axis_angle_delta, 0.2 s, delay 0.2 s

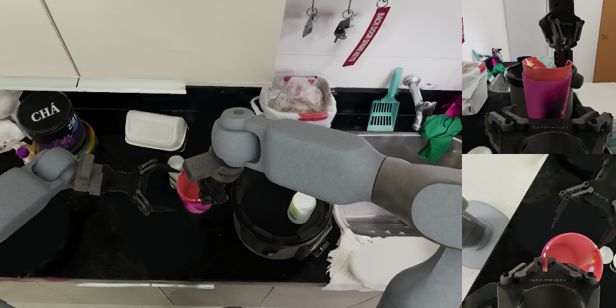R 370 85 457, -4 27 -96, 86 49 11, 8. L 411 149 426, 1 -96 -28, -100 0 -3, 101. Camera 29 10 1308, 49 1 -87, 5 -100 2

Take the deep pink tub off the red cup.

right position: 0.0 0.0 0.0; gripper: 0.0
left position: -0.3 -2.7 -0.7; rotation: 0.16 0.03 -0.99 0.4; gripper: 10.1
